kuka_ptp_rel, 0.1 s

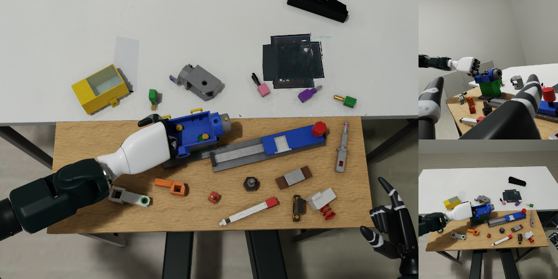R joints 17 -24 -16 -25 29 11 11, 316 -270 163, 51 80 31, 86 -43 -27, 98, tips 13 37 187, 33 150 185, 7 87 132, -14 98 127, -34 112 121. L joints -61 58 -77 -17 77 2 4, 463 149 106, 56 -17 -81, 20 -92 33, 3, tips 12 109 176, 2 126 192, 15 94 146, 37 102 140, 57 114 131. Camera 180 39 1017, 29 0 -96, 1 -100 0

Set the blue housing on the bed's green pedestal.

L: PTP_REL {A1 0.16, A2 0.13, A3 -0.06, A4 0.03, A5 0.09, A6 0.16, A7 0.17}
L: GRIP(0.0)
